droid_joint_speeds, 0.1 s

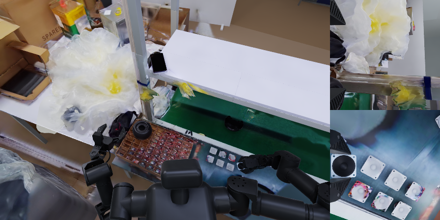R joints -58 -118 92 -123 -10 -8 44, 252 -429 56, 18 27 -95, 98 5 20, 44. L joints 3 14 34 -144 7 62 -43, 485 337 250, 93 -26 -26, -28 -96 -3, 108. Camera -156 47 1299, 57 -1 -82, -5 -100 -2

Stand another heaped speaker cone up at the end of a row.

[-0.09, 0.21, 0.16, 0.42, -0.97, 0.26, 0.02, 0.69, 0.00, 0.00, 0.00, 0.00, 0.00, 0.00, 0.00, 0.00]
